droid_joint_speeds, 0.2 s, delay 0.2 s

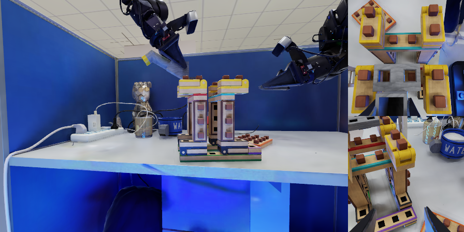R joints -20 112 89 -73 -71 -97, 395 -275 184, 29 89 -34, 95 -31 -2, 45. L joints -35 128 142 -77 29 49, 381 -45 241, 4 -62 -78, -100 -3 -3, 25. Camera -54 -23 124, 100 1 -4, 1 -100 -1

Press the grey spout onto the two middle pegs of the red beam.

[0.01, -0.02, -0.03, 0.07, 0.01, 0.10, 0.49, 0.00, 0.02, 0.03, -0.01, 0.00, 0.00, 0.87]
